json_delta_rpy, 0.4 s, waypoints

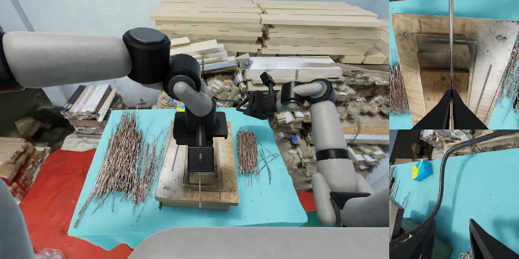R 589 -105 100, 49 62 -62, 22 -77 -60, 37. L 337 50 186, 1 -1 -100, 1 100 -1, 3. Base. Camera 64 60 530, 70 0 -71, 0 -100 0

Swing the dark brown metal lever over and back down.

{"right": {"position": {"x": 9.6, "y": 22.8, "z": -15.2}, "rotation": {"roll": 3.1, "pitch": 4.9, "yaw": 0.7}}, "left": {"position": {"x": -7.2, "y": -7.4, "z": -20.0}, "rotation": {"roll": 1.0, "pitch": 0.1, "yaw": -0.7}, "grip": 0.00}}
